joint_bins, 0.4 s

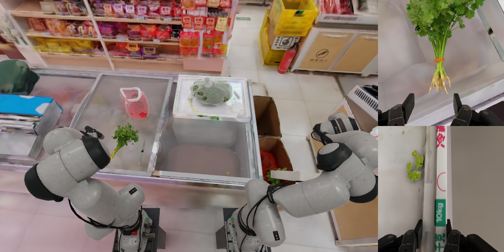R joints -82 40 41 -95 -76 69 58, 163 -873 281, -91 -24 -35, -37 4 93, 37. L joints 43 -1 -7 -149 -30 151 91, 385 550 169, 23 -13 -97, -50 -87 0, 61. Camera -151 -2 1255, 55 1 -83, 0 -100 -1

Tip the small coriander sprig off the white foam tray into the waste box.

151 137 124 145 112 114 119 0 128 128 128 128 128 128 128 176
